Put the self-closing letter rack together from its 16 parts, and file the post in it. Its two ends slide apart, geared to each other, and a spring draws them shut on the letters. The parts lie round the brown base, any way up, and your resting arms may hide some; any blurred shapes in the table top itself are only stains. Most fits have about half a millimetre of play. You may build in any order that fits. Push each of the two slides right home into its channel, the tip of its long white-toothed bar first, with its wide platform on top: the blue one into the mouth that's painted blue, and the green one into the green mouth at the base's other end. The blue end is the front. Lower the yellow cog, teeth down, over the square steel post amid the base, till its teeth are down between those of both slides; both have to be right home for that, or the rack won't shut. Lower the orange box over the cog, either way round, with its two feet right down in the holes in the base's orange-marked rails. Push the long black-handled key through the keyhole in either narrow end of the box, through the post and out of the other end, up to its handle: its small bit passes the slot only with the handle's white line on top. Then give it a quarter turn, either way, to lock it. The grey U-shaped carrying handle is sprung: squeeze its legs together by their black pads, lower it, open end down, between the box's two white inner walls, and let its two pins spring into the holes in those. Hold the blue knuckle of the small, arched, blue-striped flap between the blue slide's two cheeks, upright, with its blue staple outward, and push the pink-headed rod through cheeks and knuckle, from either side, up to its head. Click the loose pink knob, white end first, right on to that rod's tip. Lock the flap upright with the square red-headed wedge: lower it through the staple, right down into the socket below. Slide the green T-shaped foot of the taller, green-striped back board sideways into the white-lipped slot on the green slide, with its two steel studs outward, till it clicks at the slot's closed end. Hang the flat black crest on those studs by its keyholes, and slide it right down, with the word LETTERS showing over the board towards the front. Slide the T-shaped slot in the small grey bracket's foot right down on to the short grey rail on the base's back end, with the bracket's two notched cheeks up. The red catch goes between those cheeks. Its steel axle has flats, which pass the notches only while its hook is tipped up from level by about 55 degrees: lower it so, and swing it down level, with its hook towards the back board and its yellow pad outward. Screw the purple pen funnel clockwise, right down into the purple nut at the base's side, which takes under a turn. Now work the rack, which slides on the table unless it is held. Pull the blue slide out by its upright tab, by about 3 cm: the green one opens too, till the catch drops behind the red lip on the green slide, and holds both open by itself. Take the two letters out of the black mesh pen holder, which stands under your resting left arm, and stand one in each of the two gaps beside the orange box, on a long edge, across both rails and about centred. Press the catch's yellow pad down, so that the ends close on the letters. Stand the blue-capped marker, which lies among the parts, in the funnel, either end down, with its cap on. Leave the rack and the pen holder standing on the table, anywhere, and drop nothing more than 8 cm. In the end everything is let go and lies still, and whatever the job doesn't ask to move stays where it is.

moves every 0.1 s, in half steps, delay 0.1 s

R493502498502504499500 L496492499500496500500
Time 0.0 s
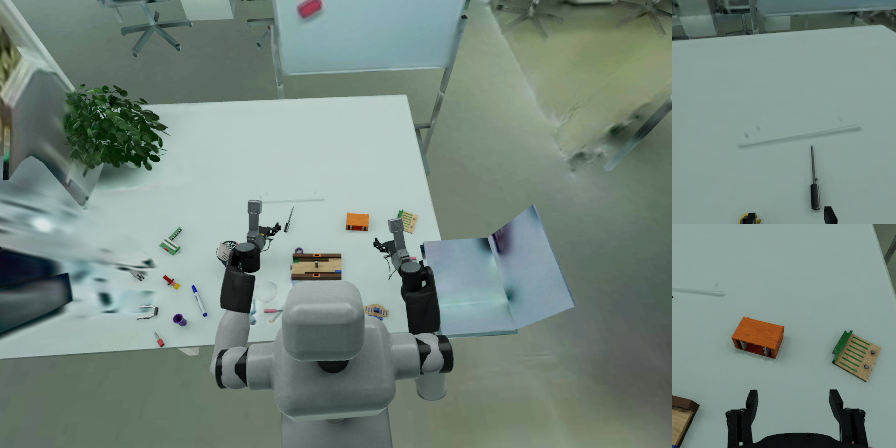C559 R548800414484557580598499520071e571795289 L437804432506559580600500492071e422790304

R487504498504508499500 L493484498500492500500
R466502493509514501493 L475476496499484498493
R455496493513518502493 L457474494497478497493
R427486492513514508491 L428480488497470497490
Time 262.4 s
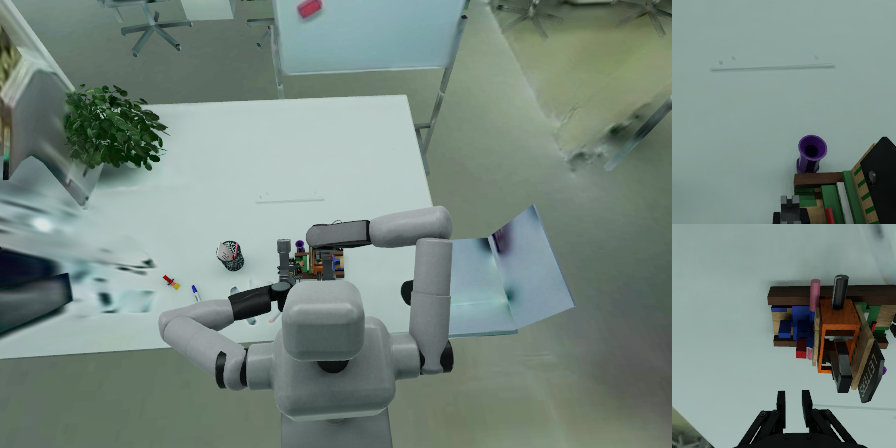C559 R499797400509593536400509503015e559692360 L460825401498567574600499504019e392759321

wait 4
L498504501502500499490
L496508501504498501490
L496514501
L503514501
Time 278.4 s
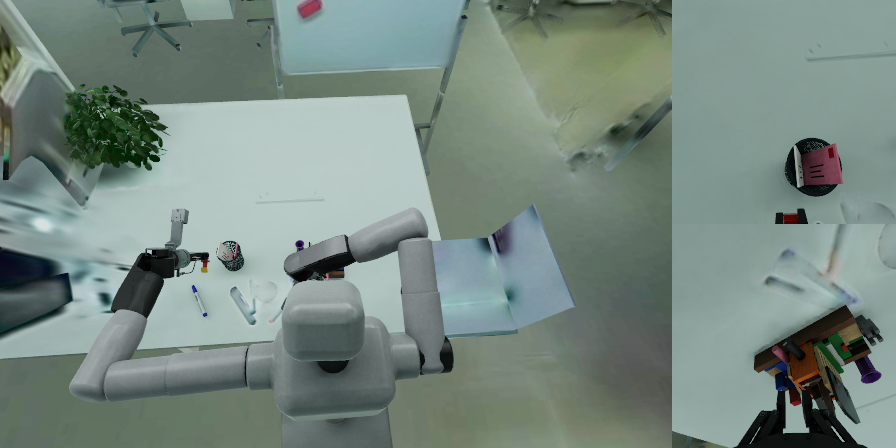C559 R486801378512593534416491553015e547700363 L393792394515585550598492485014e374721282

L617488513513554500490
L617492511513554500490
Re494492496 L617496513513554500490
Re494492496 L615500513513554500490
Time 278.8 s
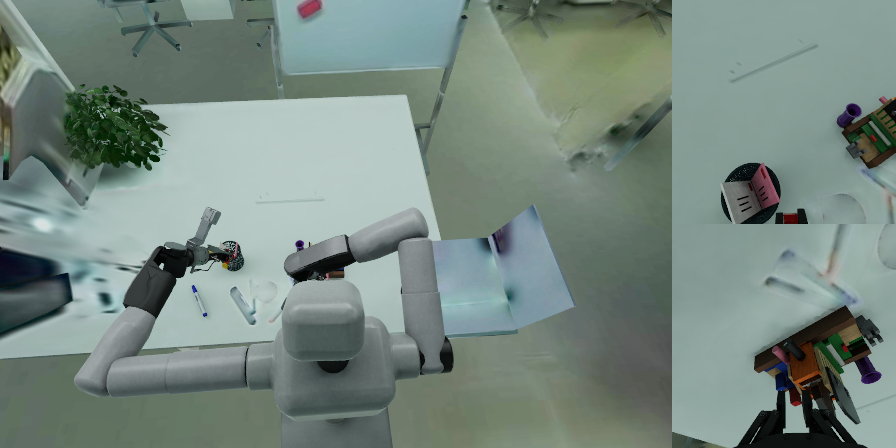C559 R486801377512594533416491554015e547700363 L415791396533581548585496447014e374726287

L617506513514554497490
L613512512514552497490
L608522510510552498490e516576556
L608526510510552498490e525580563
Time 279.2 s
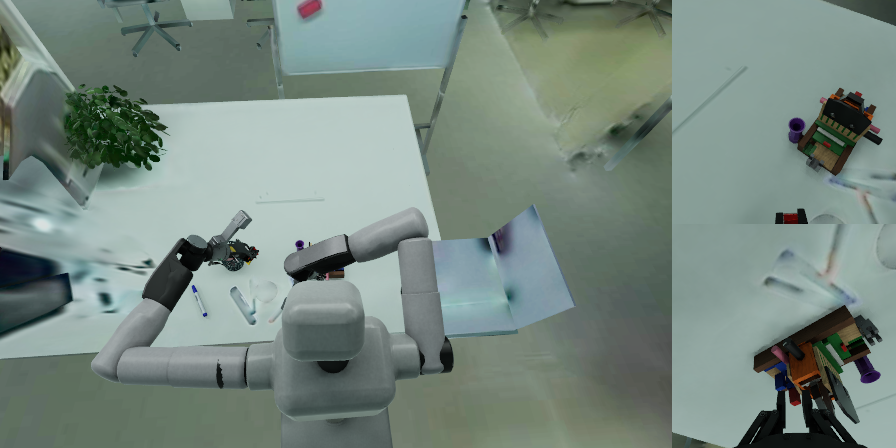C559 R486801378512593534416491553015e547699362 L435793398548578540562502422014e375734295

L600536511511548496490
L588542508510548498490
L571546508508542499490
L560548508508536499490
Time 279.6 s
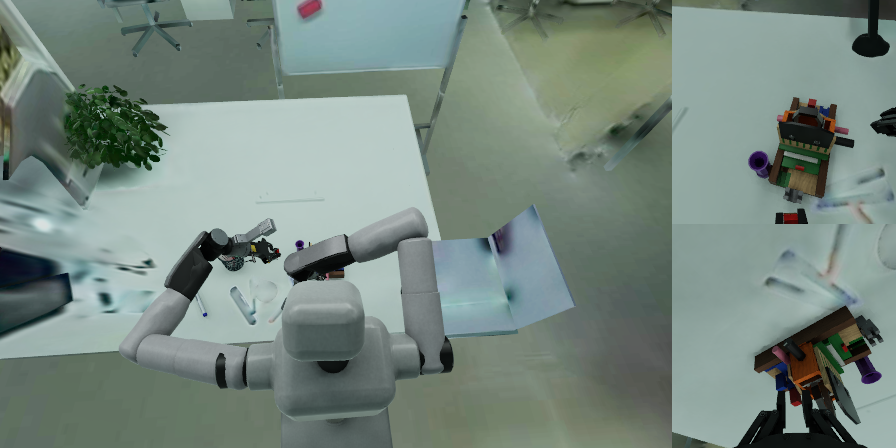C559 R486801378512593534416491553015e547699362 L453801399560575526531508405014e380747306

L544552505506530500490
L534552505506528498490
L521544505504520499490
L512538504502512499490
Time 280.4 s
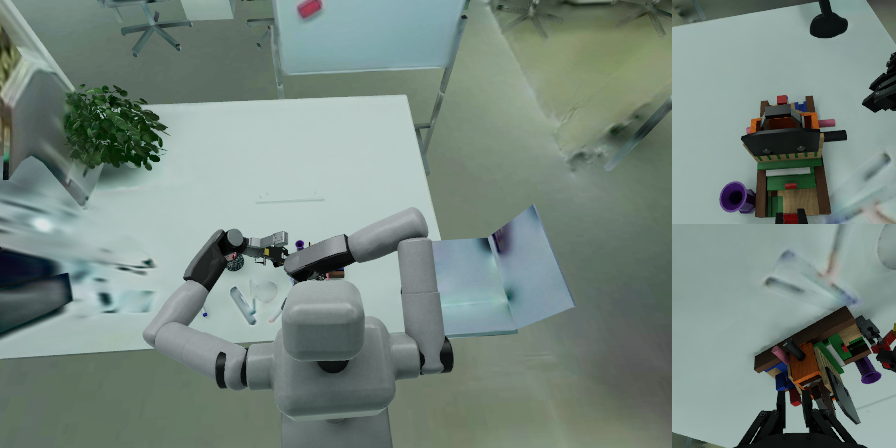C559 R486801378512593534416491553015e547699362 L462816400566574513504514401014e387755317

L504498501
L504498501
L504498501
L504500501
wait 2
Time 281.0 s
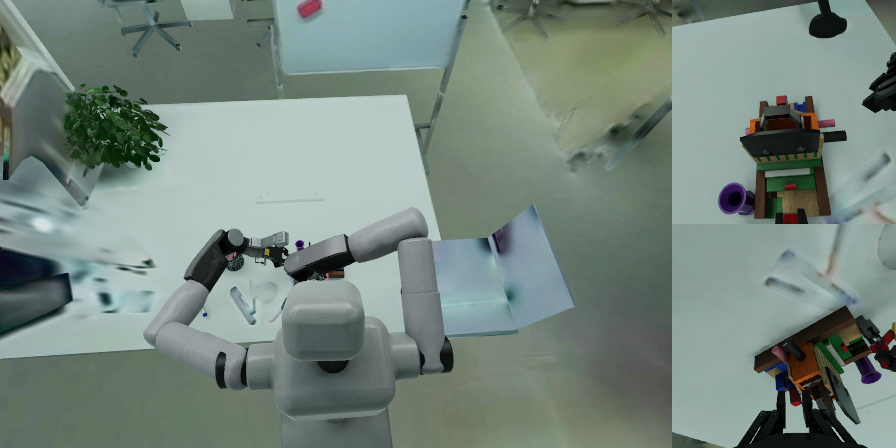C559 R486801378512593534416491553015e547699362 L462816401566574513504514401014e388755317

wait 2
L498504501
L498506501502500499490
L498510501
L497512499
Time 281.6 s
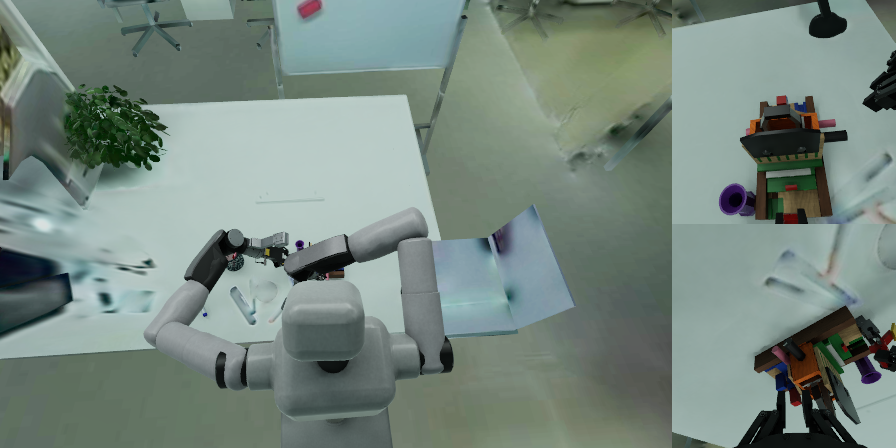C559 R486801378512593534416491553015e547699362 L462817401566573513504515401014e388756317

L499510496
L500506494
L500502494
L498502494
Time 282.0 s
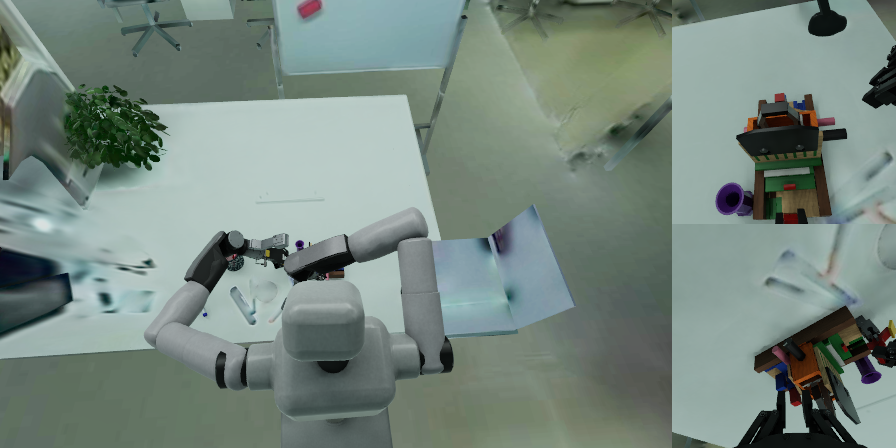C559 R486801378512593534416491553015e547699362 L462818400567573513504515401014e388756317

L499502496496500501490
L497504499492500501490e501490515
L499502503489500500490e506490521
L499504503487500500490
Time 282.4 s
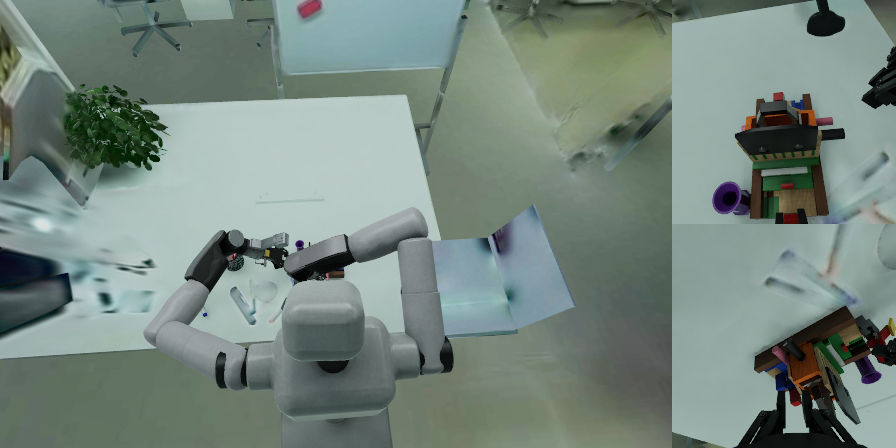C559 R486801378512593534416491553015e547699362 L462818400566574510503510401014e388755318

L501504504487500500490
L501504504487500498490
L501502502491500499490
L501504502e500488513
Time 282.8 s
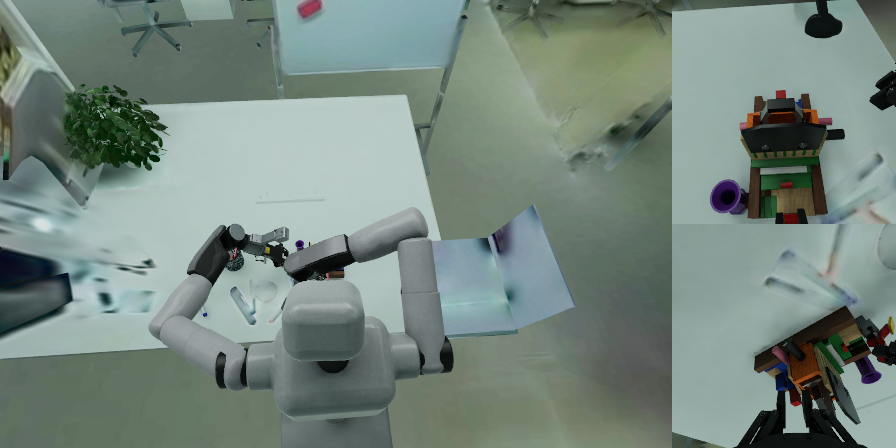C559 R486801378512593534416491553015e547699362 L462819401566575504503503400014e390755322

L501506502e500486511
L496508501498500501490
L496510501
L499512503
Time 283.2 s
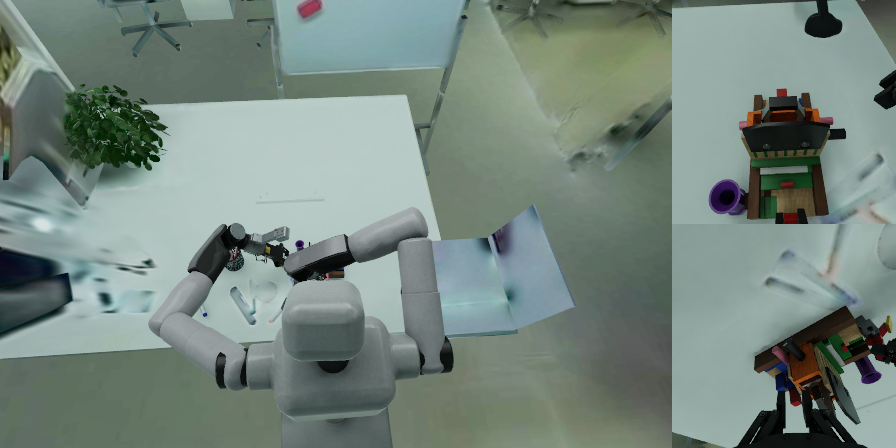C559 R486801378512593534416491553015e547699362 L462820401567575503503502400014e390753323

L498516501
L500518500
L499512498e500492506
L499506498e498490505
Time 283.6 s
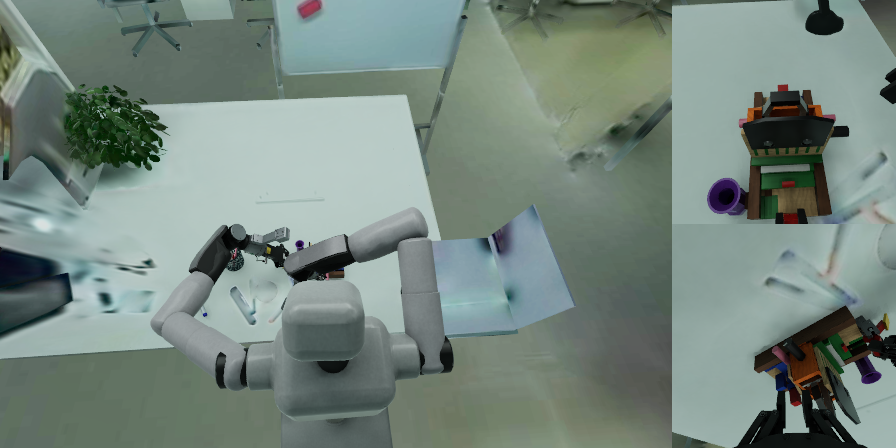C559 R486801378512593534416491553015e547699362 L462822401567574503503502400014e391754324

L496502499
L496502499
L496502499
hold
hold
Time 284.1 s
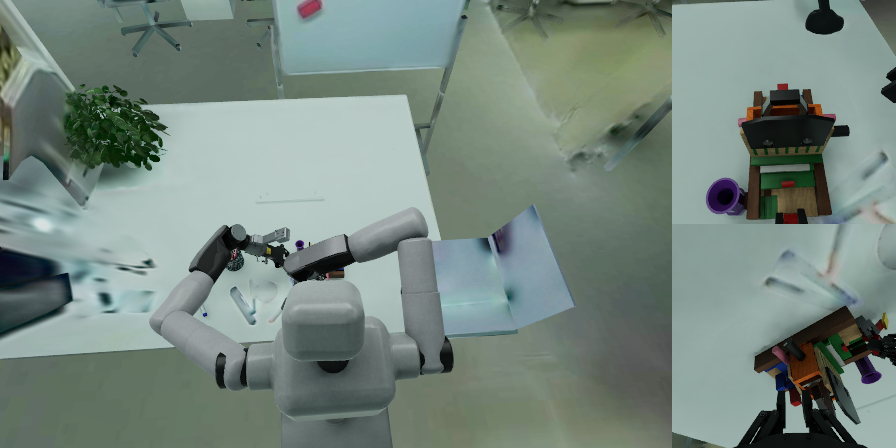C559 R486801378512593534416491553015e547699362 L462823401567574503503502400014e391753325

hold
L502502499499500515490
L506502500499500528490
L508504499500502534490
L506504500500502534490
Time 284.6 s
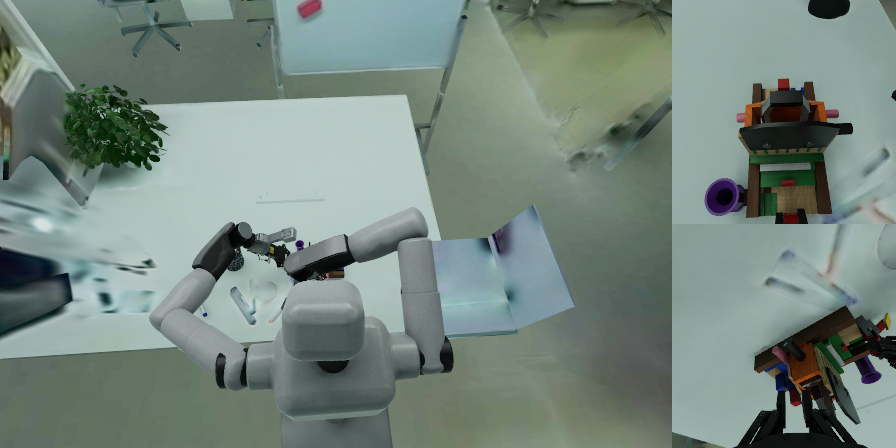C559 R486801378512593534416491553015e547699362 L463823401554584503504501400014e392751327

L506504500500502534490
L506504500500500536490
L506504500500500536490e525470544
L506504500500502534490e530466549
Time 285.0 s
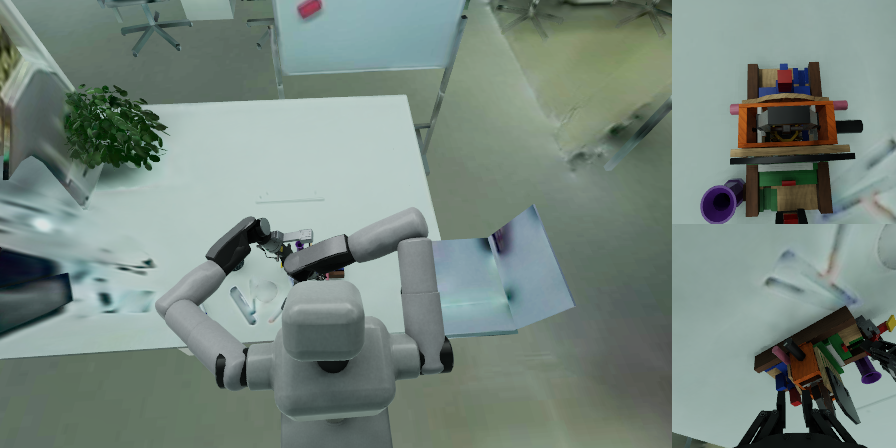C559 R486801378512593534416491553015e547699362 L464824401532595503504502400014e396747334

L506506500498502535490
L506506500498502535490
L506506500500502534490
L504506501500502534490
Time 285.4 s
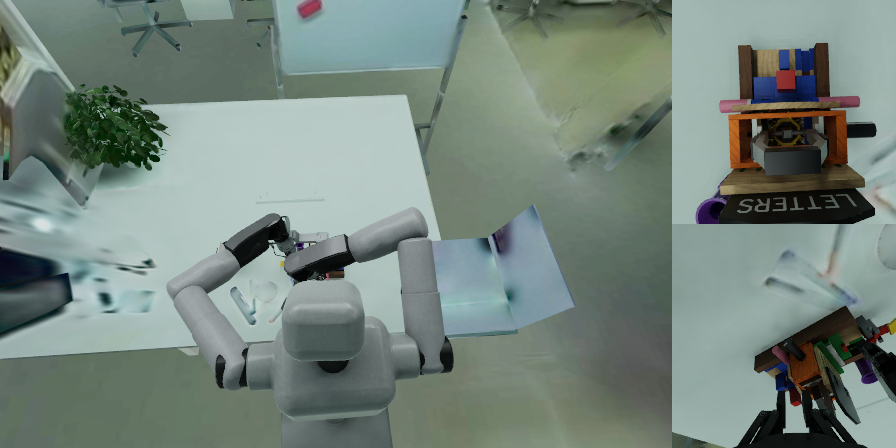C559 R486801378512593534416491553015e547699362 L464826401507600502503502400014e404741344

L504506501498500535490e561454552
L504506501498500535490e570448553
L503502501499502522490
L503500501500502506490
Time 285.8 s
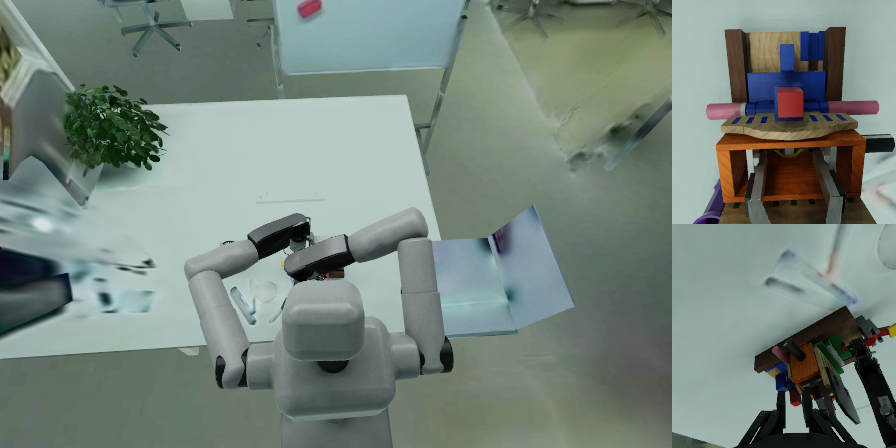C559 R486801378512593534416491553015e547699362 L465827401488599501503501400014e413736351

hold
hold
L502498499500500500523
L502498499500500500523
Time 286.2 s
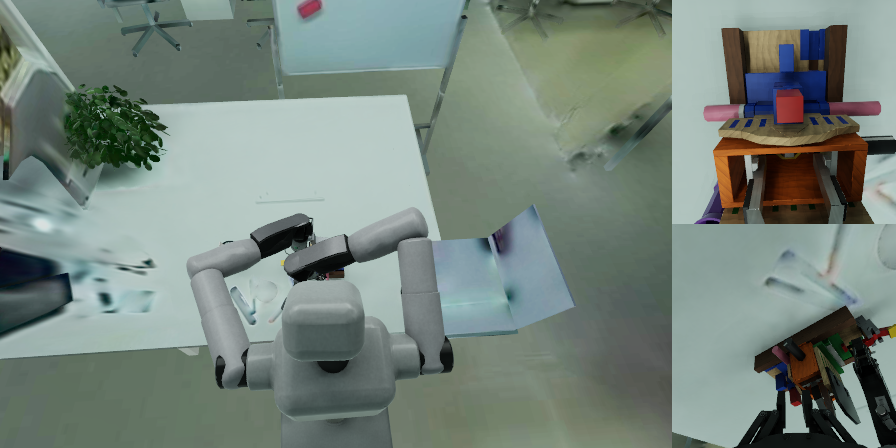C559 R486801378512593534416491553015e547699362 L465827401486599501503501400017e415735352

L502498499500502500519
hold
hold
hold
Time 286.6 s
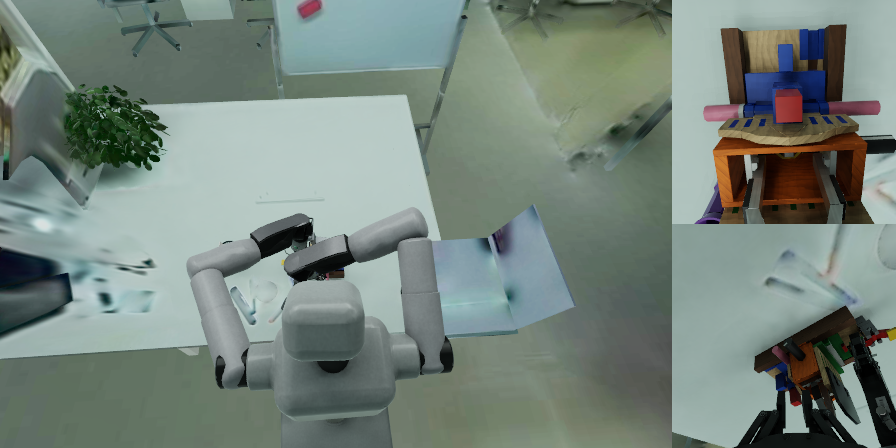C559 R486801378512593534416491553015e547699362 L465827401486599501502501400035e415734352

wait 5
L502490499
L503478501
L503466501501498497500
L503460501502498493500e486458497
R500496500500502500500 L492468503501498480506e456466480
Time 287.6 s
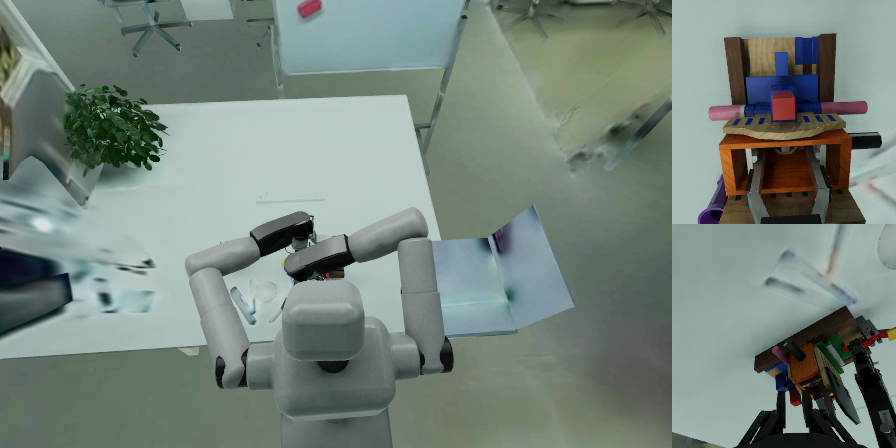C559 R486801378512593534416491553015e547699362 L467821400489599500503500400035e411732351

R500494500498504501500 L476478509504500471506
R501484504496510506500 L465492502502498463509
R505474509495514508500 L463498497500498460506
R516472522490524514507 L459504498500496460507
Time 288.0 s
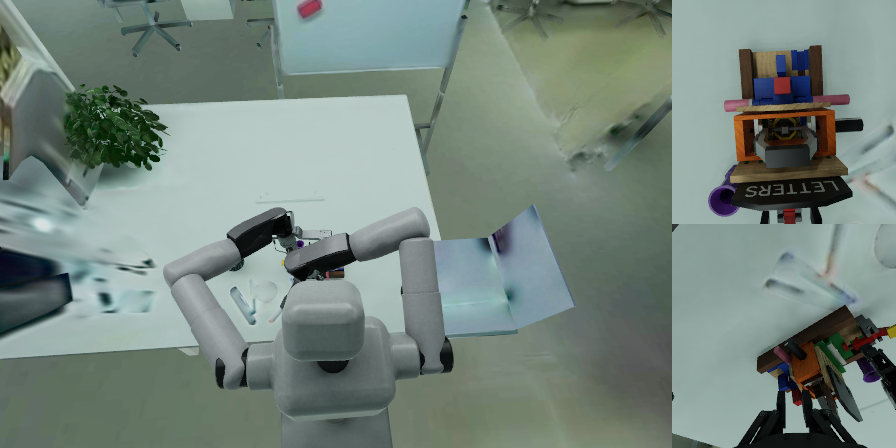C559 R487799378511595531419491558015e551699363 L463818401515599502501501400045e400731343

R522474532488532519507 L457508499500496460500
R533484545483542523509 L457512499498496460506
R540494551482546526506 L456514501499494462500
R546508558480548526508 L460518502500496464500
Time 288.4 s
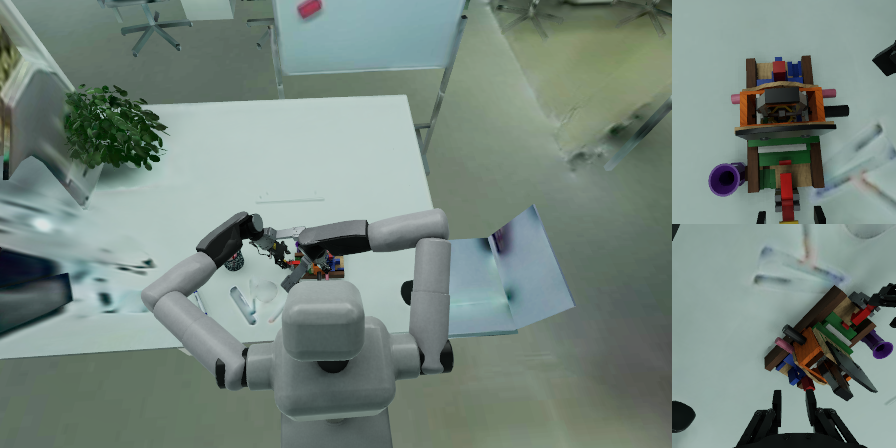C559 R492795385503598518439488578025e564702363 L456819401543590502502501400051e390736332

R546518556480546526505e579544495 L463520498500496464500
R543530555481544524500e568550494 L470522498499496468500
R542538553483544523500 L474522499499496473500
R535548543482540521500 L487520498498496477500
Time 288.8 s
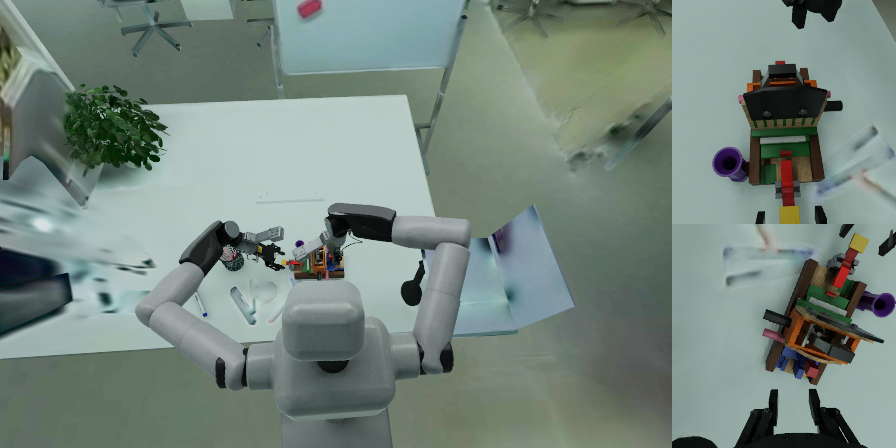C559 R500800396489599506468491594030e578712362 L452822401564577502502501400052e387741327

R532554535483536519500 L492520501500498483500
R520558527486530516500 L500516500500500487500
R516560522488526513500 L502512499499498492500
R508552510491518510500 L502508499
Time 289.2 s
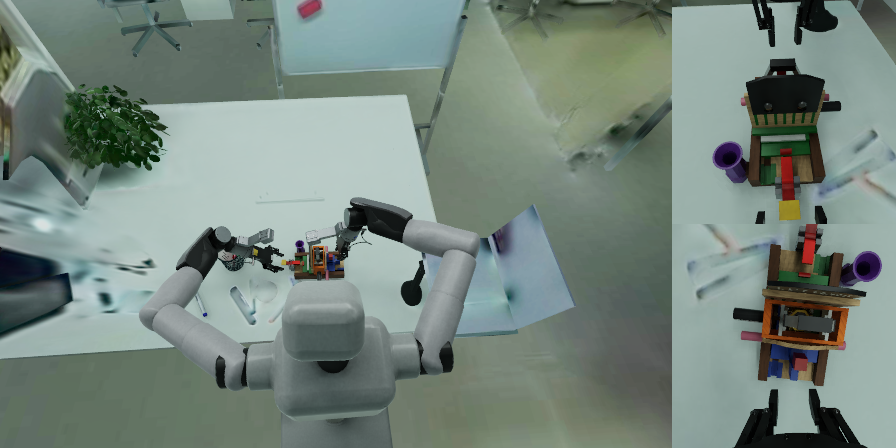C559 R504810401479598500487497599030e584721361 L451824401571571503503501400052e388744326

R506542506494512506500 L500504500e502494506
R501530502498508505500 Le501490508
R501524504497506503500
R502512499
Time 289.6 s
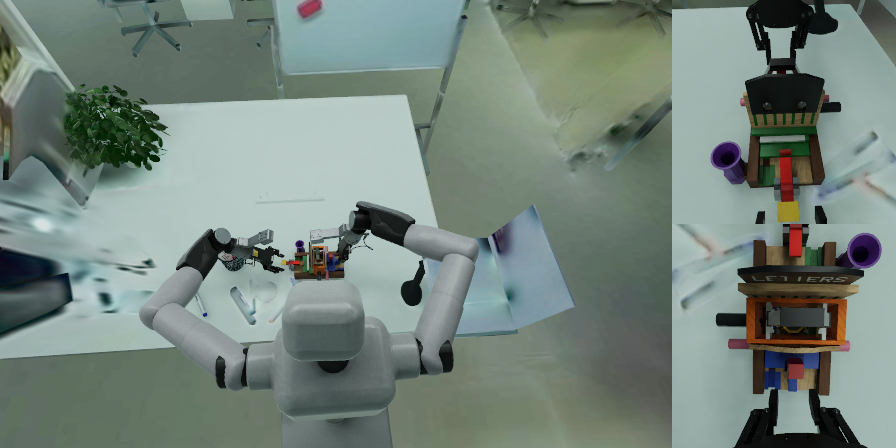C559 R505818402474597499496500600030e585727361 L452825400571570503503500400052e388743327

hold
hold
hold
R496516499 L509516501
R494530500 L516528503
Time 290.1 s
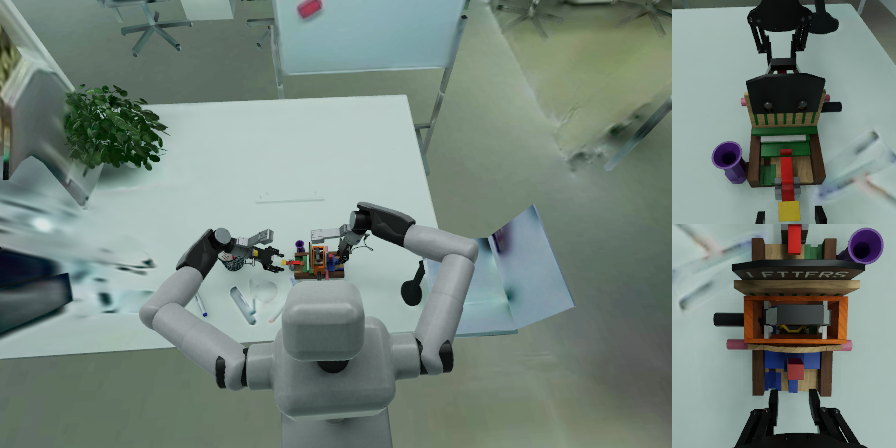C559 R505819403474597498496501600030e585729361 L452825401572570503504501400052e388743327

R496528499 L514526497
R498524501 L512520498
R498522501 L513516500
R497522499 L512514498
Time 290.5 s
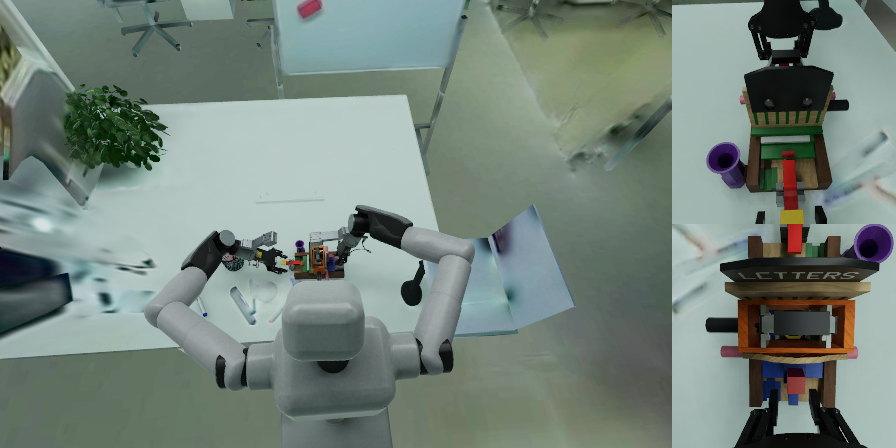C559 R503823403474596498496501600030e583731361 L455829401572570503504501400052e390745329

R500518500 L508512497
R500516500 L508510499
R498516501 L508510499
R498516501 L510512498
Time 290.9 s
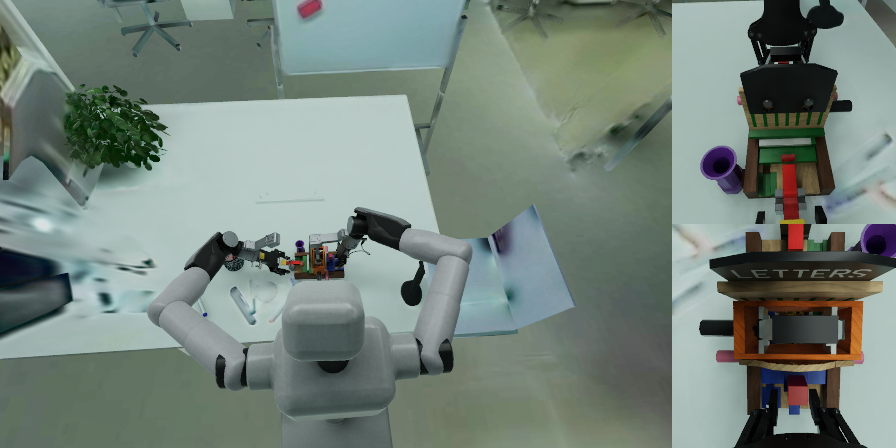C559 R503826402474596498496501600030e582733362 L457831401572570503504501400052e391746330

R500514500 L508512499
R501510502 L504506499
R501506502
R503502501502500499470 L499502498500500500460
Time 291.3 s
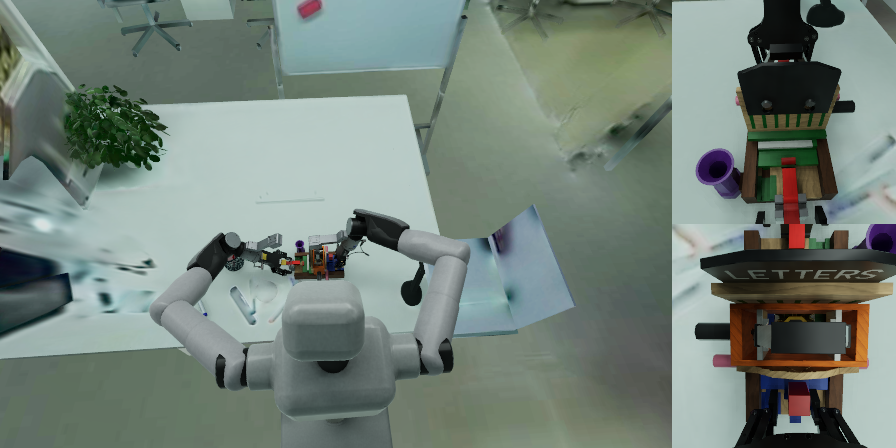C559 R502828402474596498496501600030e581734362 L458833401572570503504501400052e392747330

R503502501502500499470 L499502498500500500460
R504502499500500500482 L499500498500500500460
R504502501500502500491 L500500500500500500471
R502502499500502500491 L500500500500500500471
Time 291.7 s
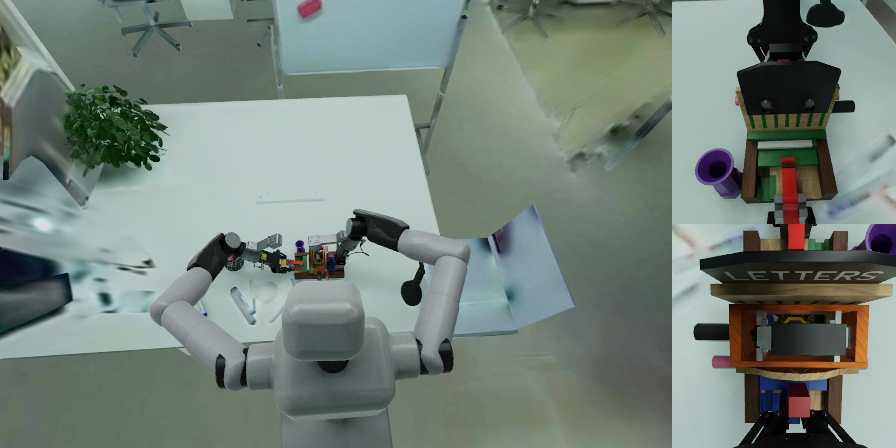C559 R502828403474596498496501600010e581734362 L458833401572570503504501400030e392747330

R502502499500500500491 L500500500500500500471
hold
hold
hold
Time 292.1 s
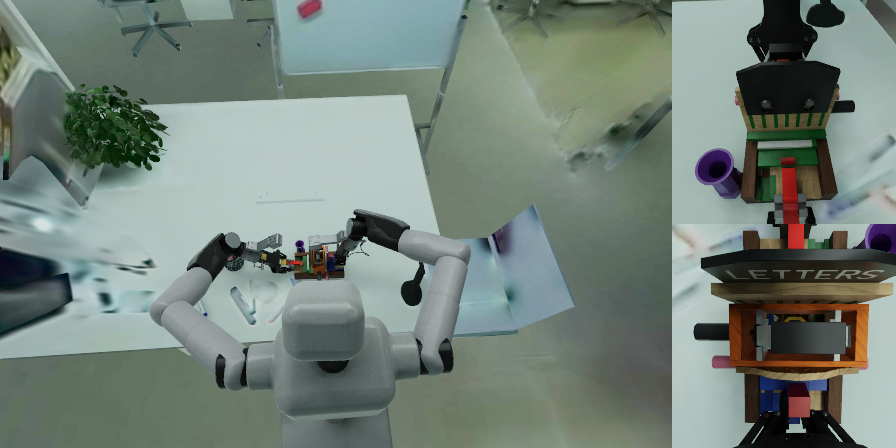C559 R502828402473596498496501600010e582734362 L458833401572570503504501400030e392747330

hold
R506502500
R511500500
R515500501
R515502501
R518502502
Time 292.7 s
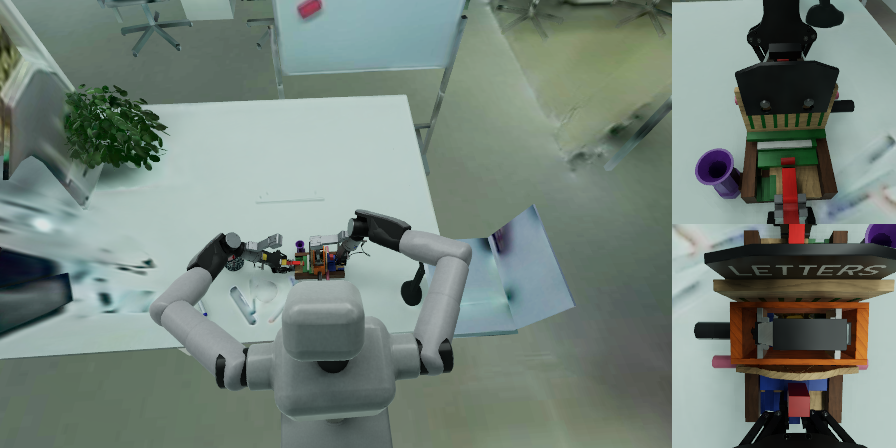C559 R503828402473596498496500600010e583734361 L458833401572570503504501400030e392747330

R520502501
R522502503 L496500501
R522502503 L494500502
R522502503 L494500502
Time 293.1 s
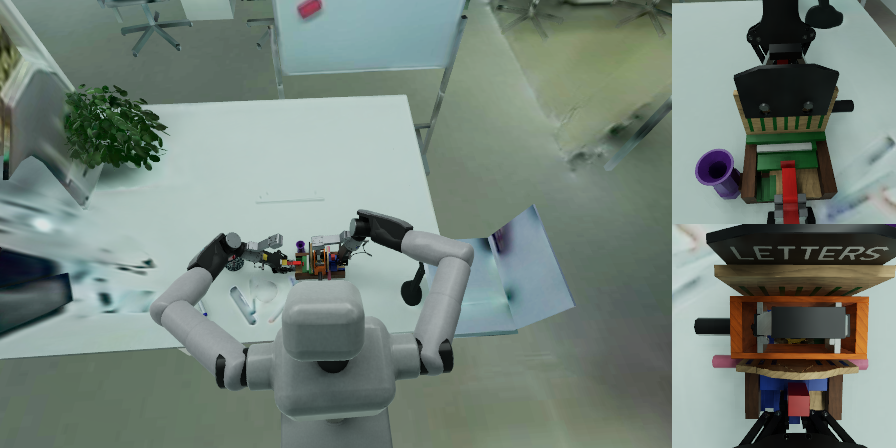C559 R504828402472596498495500600010e584734361 L459833401572569503503501400030e392747330

R522502503 L494500502
R522502503 L494500502
R524502502 L494500502
R524502502 L492502503
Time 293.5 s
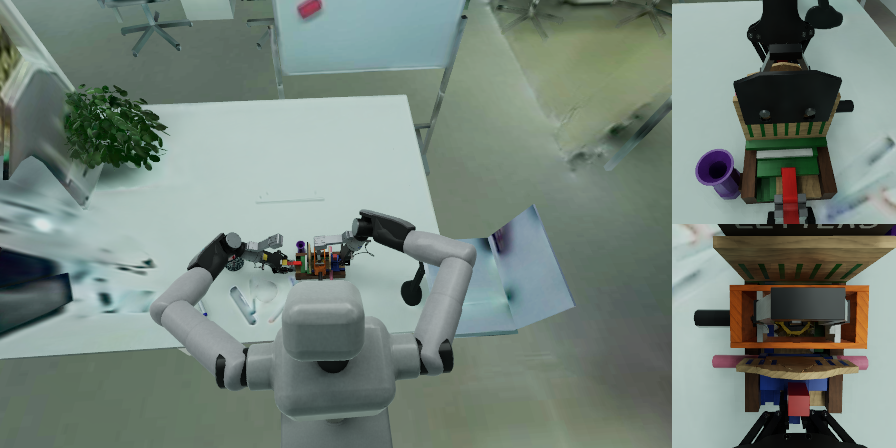C559 R507828402472596498495500600010e585733360 L459833401572569503503501400030e392747330

R522502503 L492502503
R522502503 L492502503
R523502504 L492502503
R525502504 L492502503
